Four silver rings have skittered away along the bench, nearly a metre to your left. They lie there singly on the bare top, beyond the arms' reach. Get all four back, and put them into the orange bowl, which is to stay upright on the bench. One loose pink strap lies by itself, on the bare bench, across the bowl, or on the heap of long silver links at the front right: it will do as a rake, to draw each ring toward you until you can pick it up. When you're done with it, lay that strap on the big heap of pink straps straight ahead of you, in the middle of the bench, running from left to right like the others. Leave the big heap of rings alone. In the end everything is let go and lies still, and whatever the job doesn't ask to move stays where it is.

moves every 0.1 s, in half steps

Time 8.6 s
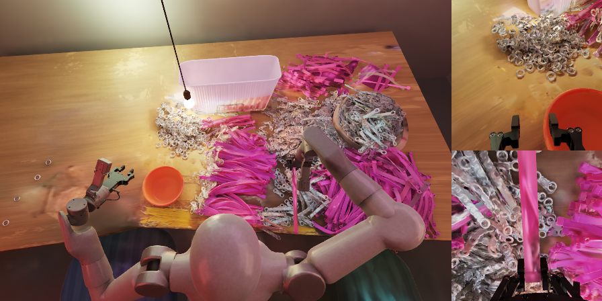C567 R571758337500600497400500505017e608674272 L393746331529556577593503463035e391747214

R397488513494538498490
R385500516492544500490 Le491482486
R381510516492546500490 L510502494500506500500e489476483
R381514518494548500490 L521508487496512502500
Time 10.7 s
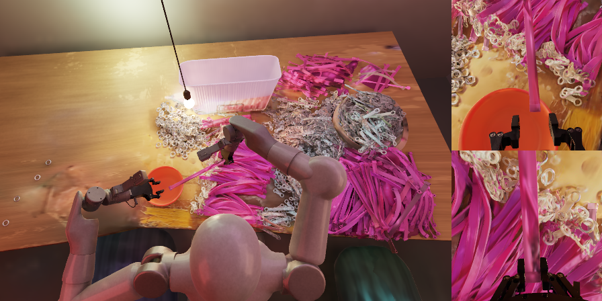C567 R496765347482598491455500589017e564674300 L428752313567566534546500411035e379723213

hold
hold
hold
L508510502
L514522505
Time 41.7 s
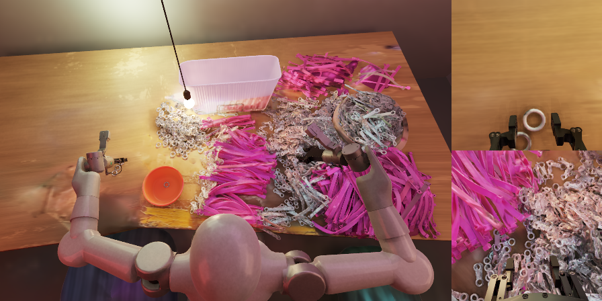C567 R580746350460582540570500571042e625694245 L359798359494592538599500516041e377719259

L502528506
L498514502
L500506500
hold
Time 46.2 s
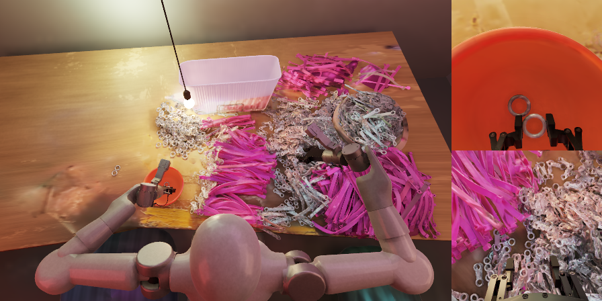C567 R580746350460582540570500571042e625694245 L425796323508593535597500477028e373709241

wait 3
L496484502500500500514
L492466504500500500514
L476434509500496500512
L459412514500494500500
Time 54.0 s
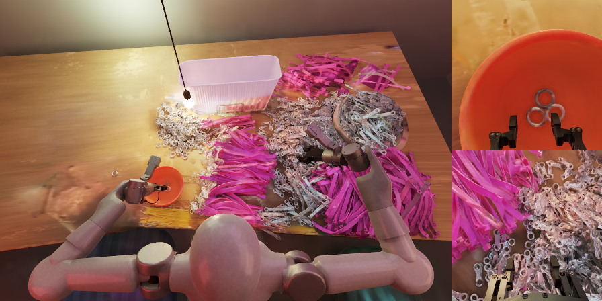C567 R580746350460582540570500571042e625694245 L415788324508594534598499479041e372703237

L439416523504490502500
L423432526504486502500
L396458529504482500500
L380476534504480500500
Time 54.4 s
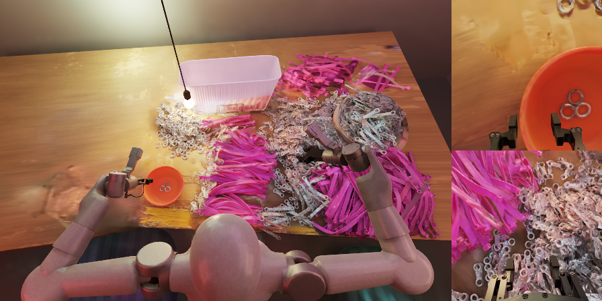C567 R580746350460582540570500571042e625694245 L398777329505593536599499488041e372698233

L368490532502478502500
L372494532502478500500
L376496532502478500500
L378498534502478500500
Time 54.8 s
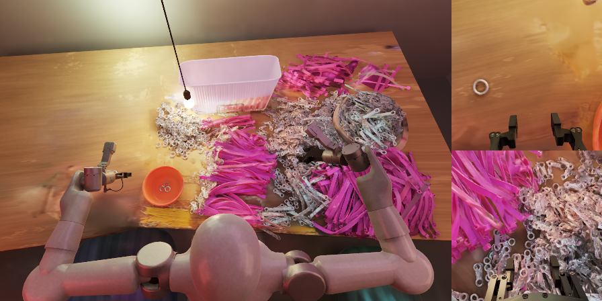C567 R580746350460582540570500571042e625694245 L372777335499593537600500504041e372700234

L394514531502480500500
L411528526502482500500
L437546517502488500500
L453560510500490500500
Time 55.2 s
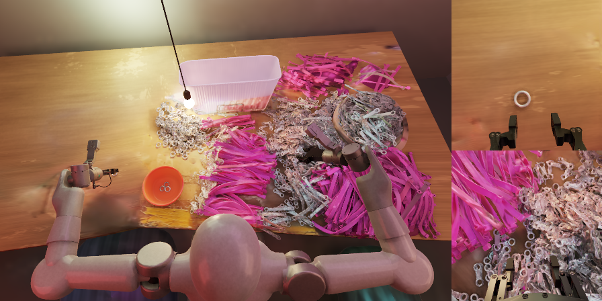C567 R580746350460582540570500571042e625694245 L356783340494592538599500514041e372705239

L474550503498494500500
L486534503
L494516502
L498506500
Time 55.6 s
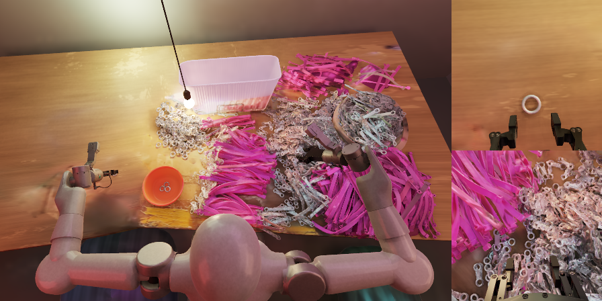C567 R580746350460582540570500571042e625694245 L353789341494592538599500516041e372708241

hold
hold
L498514506
L495530512
L497546516
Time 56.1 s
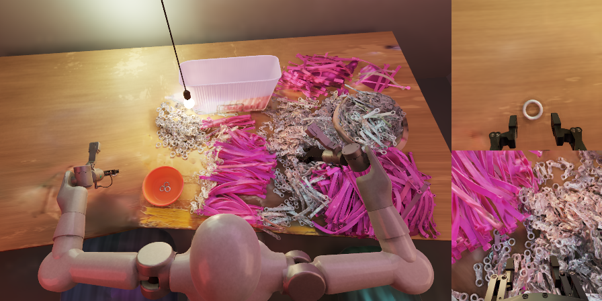C567 R580746350460582540570500571042e625694245 L352793342493592538599500516041e373711243

L497552518
L499542512
L500528506
L498512502
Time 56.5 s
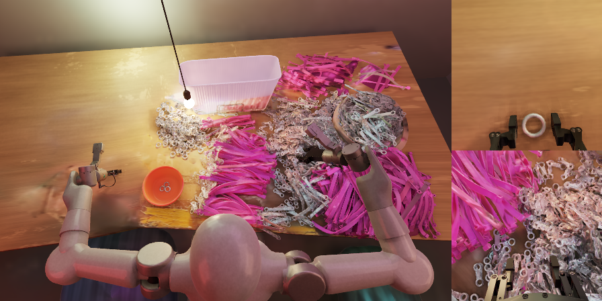C567 R580746350460582540570500571042e625694245 L352800345494592538599500516041e374715247

L500504500
hold
hold
L500502500500498500460
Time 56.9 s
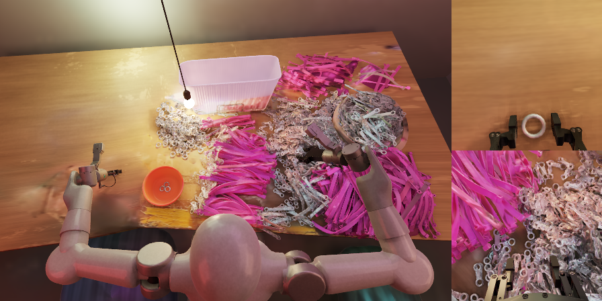C567 R580746350460582540570500571042e625694245 L352801345494592538599500517035e374715247

L500502500500498500460
L500500500500500500471
L500500500500500500472
L500500500500500500472
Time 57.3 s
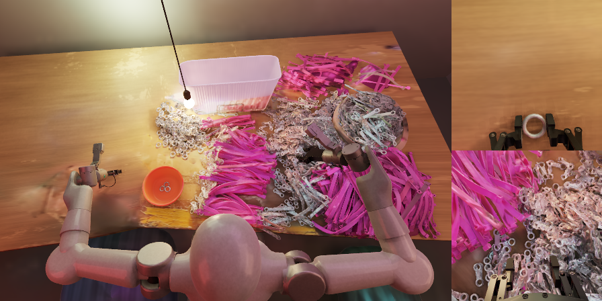C567 R580746350460582540570500571042e625694245 L352801345493592538599500517028e374715247

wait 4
L504484498
L508466498
L514426495502504500490
L524394493
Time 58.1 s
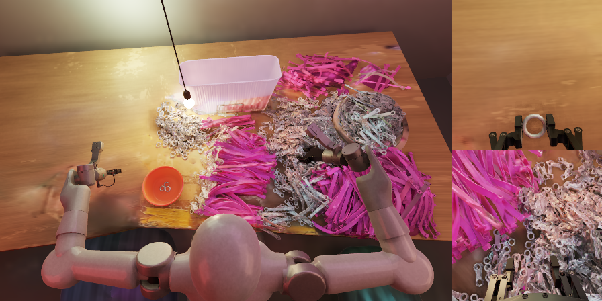C567 R580746350460582540570500571042e625694245 L355792343494593537599500516028e373711244

L541394486502508500490
L561410481502512500490
L584440468500514502490
L602462461500518502490
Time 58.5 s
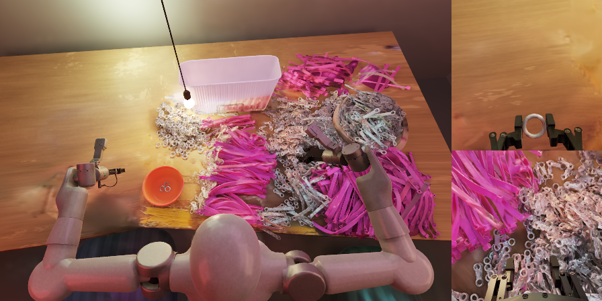C567 R580746350460582540570500571042e625694245 L370776338498593538600499508028e372702236

L616486454500520502490
L621498448498520502490
L625502444496522500490
L623500448498522500490e507464486
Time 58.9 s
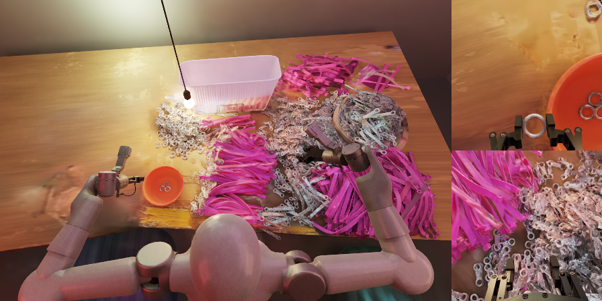C567 R580746350460582540570500571042e625694245 L395775328503593537600499493028e373696230

L612516453500520502490e504474496
L604532453498520502490
L586552460496516500490
L568568469498512498490
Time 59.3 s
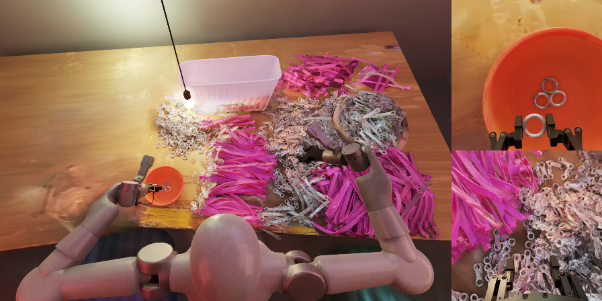C567 R580746350460582540570500571042e625694245 L414782321506593536598500481028e373695232

L547574478498508500490
L531574483498506500490
L520556491
L508538492498502500490
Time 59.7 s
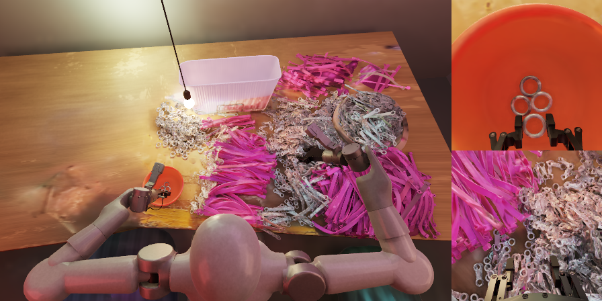C567 R580746350460582540570500571042e625694245 L420794318508593536598500478028e372701236

L502518498
L500506498
hold
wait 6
L498486502500500500514
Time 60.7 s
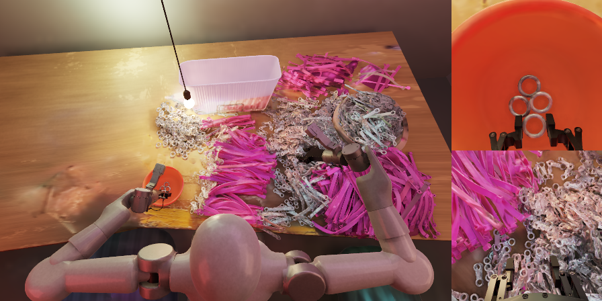C567 R580746350460582540570500571042e625694245 L420796317508593535597500477029e372702236

L498472504500500500514
L493436512500500500512
L489410513
L475396521504504500500
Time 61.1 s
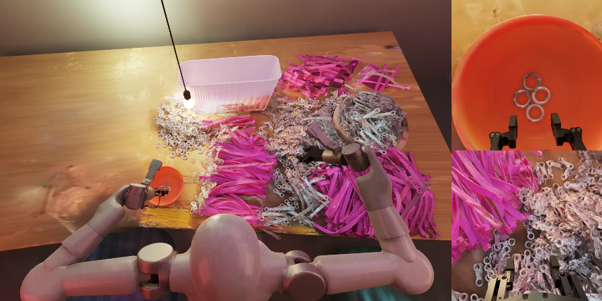C567 R580746350460582540570500571042e625694245 L418783318509594533597499476041e373697233

L465394520504508500500
L459412522504506500500
L459430520504506500500
L469456513e507468488
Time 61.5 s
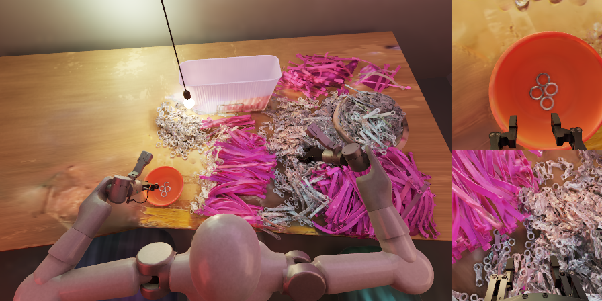C567 R580746350460582540570500571042e625694245 L412768321511593534596500471041e374691228

L479470511502502500500e506470494
L490490502
L494496502
hold
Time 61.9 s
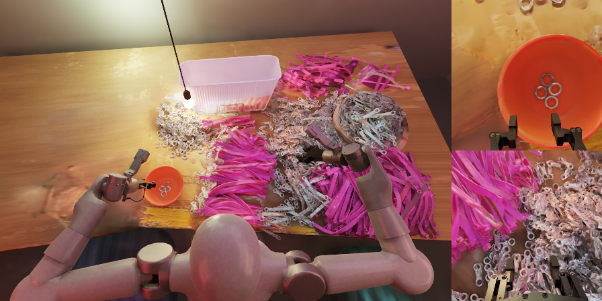C567 R580746350460582540570500571042e625694245 L410765322511593534595500470041e375687228

hold
hold
hold
hold
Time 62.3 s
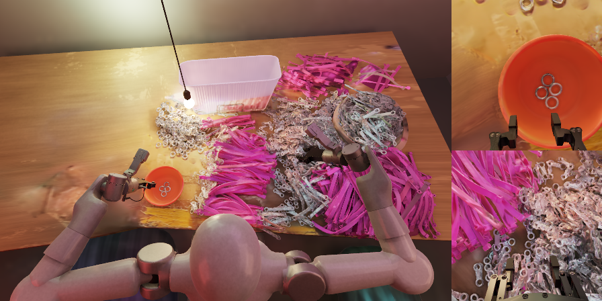C567 R580746350460582540570500571042e625694245 L410765322511593534595500470041e375687228

hold
hold
hold
hold
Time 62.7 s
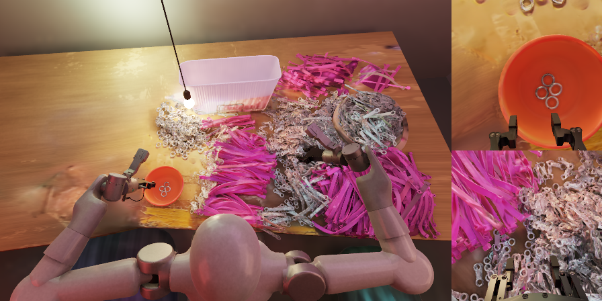C567 R580746350460582540570500571042e625694245 L410765322511593534595500470041e375687228

hold
hold
hold
hold
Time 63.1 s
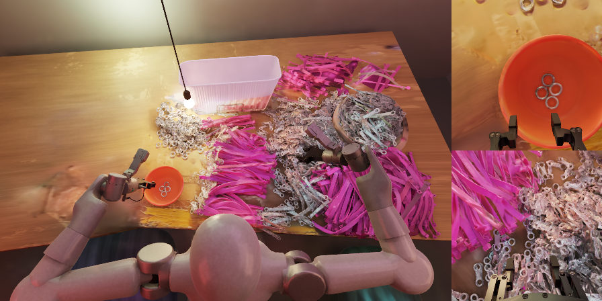C567 R580746350460582540570500571042e625694245 L410765322511593534595500470041e375687228

done
